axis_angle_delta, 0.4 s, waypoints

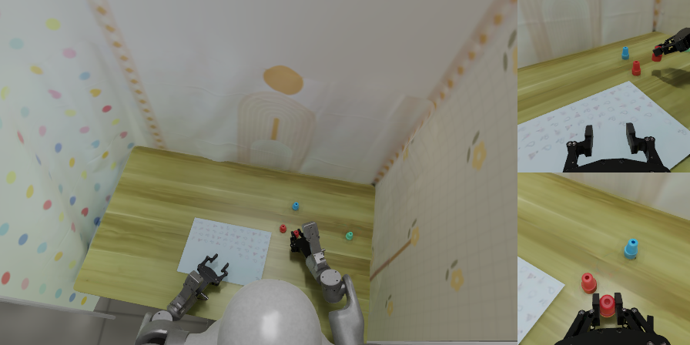R 397 -88 71, 73 38 -57, 46 -89 0, 18. L 270 164 73, 82 -52 -25, -54 -84 0, 42. Camera 46 33 1300, 42 3 -91, 10 -99 2

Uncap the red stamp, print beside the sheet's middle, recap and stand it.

right position: 2.1 -5.9 -0.6; rotation: -0.02 -0.03 -1.00 9.3; gripper: 0.0
left position: -1.0 0.6 0.3; rotation: -0.90 0.19 -0.39 0.1; gripper: 4.3
